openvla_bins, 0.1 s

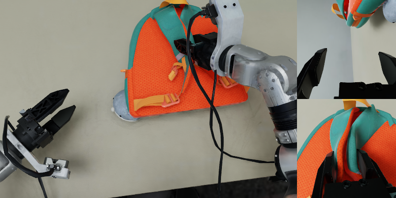R 75 -119 606, -55 -41 73, 84 -31 46, 32. L -158 6 576, 69 -65 32, -9 37 92, 82. Camera 681, 0 -35 -93

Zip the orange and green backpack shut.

127 127 130 126 128 128 84 128 128 128 128 128 128 255
